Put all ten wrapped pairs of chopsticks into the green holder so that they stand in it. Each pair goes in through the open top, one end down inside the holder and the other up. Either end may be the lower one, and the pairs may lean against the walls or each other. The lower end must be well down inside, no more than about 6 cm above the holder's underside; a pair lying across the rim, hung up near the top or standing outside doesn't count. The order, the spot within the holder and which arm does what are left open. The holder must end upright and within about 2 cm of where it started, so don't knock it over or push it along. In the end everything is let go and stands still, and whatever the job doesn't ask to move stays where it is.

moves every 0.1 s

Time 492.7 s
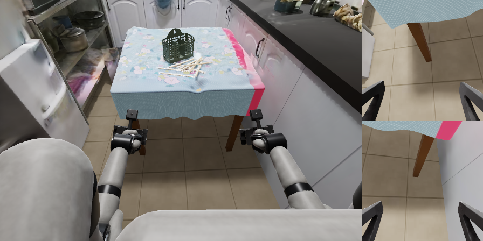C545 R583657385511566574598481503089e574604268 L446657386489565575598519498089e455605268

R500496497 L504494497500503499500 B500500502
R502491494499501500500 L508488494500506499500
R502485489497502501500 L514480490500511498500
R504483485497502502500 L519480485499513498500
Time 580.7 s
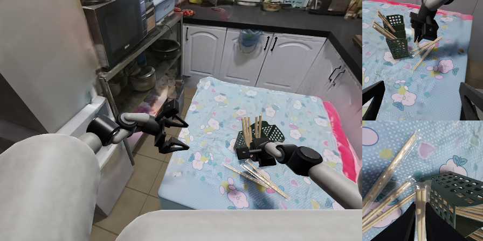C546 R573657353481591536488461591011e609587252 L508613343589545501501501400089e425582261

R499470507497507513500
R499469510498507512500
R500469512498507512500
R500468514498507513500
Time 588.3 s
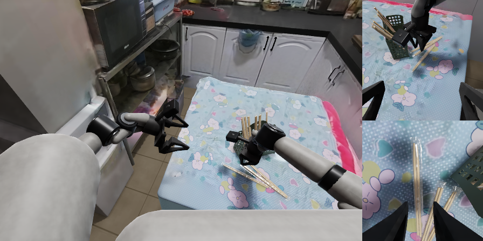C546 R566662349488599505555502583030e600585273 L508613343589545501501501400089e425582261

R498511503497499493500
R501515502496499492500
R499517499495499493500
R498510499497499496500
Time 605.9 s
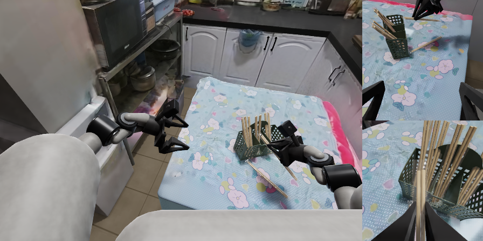C546 R587637356460558571582488556010e588604234 L508613343589545501501501400089e425582261

R508471525512504507500
R508471525513504508500
R510472525513505508500
R511472525513505508500
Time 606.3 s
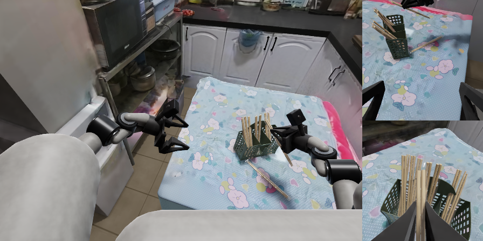C546 R589627366459540582586487549010e584606240 L508613343589545501501501400089e425582261

R511471526514505509500
R512471526514505509500
R512472526515505510500
R513472526515505510500
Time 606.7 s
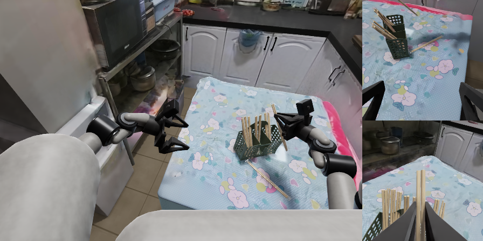C546 R593617377461519590590489541010e580608248 L508613343589545501501501400089e425582261

R514473526516506510500
R514473526517506510500
R514480526517506511500
R514485526517506511500
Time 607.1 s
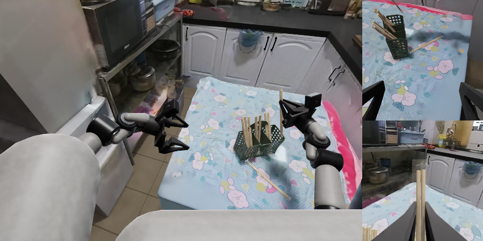C546 R599609387468492595595492531010e576607259 L508613343589545501501501400089e425582261

R510504518513504509500
R506519511510502507500
R504531502504501504500
R502533498
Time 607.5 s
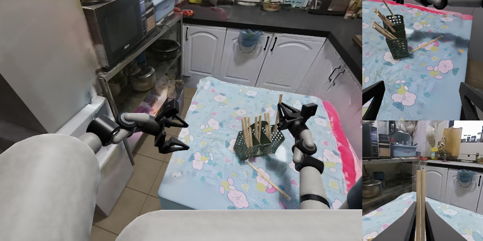C546 R602618390473481594596496527010e574604270 L508613343589545501501501400089e425582261

R502527495
R502522495
R503517495
R503513496
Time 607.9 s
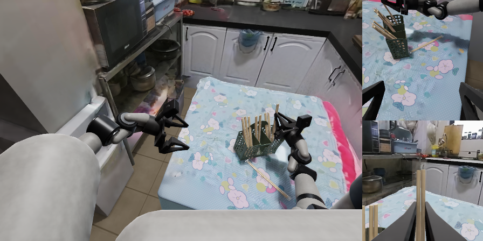C546 R602629388473481594596496527010e575601274 L508613343589545501501501400089e425582261

R504509497
R504506497
R504505498
R505504498
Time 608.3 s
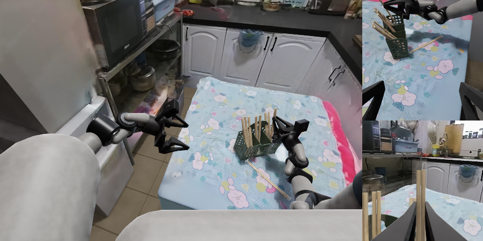C546 R601633387472480594596497528010e576598279 L508613343589545501501501400089e425582261

R505503498
R506501498
R507501498
R506501498e502504500
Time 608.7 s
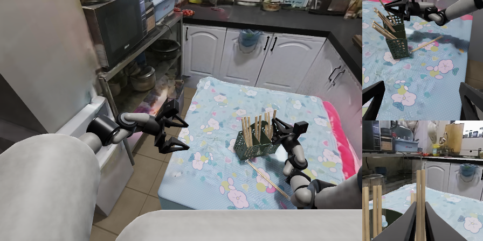C546 R601634387472480594596497528010e577594284 L508613343589545501501501400089e425582261

R506502498501501500514e502504499
R505502498501500500512
R504500499501500500508
R503500499
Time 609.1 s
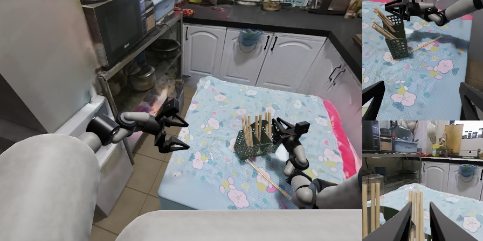C546 R602633387472479594596497528021e578594284 L508612343589545501501501400089e424582261

R503500499
R503499499
R501503498
R500504498e499499501
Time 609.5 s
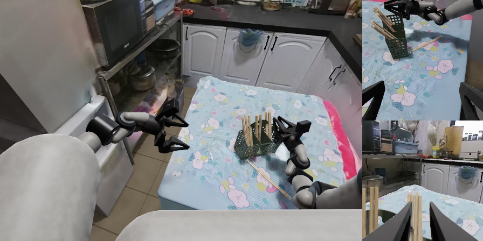C546 R599628385473479594596497527021e573590282 L504607342589545500500500400089e420577260

R500502499e500496504
hold
R499496502
hold
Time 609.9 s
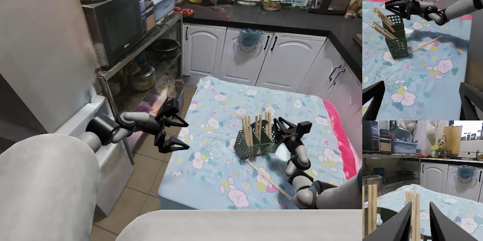C546 R600628384474479594597496526021e574589282 L504607342589545500500500400089e420577260

hold
hold
hold
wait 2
R502500493499500500508
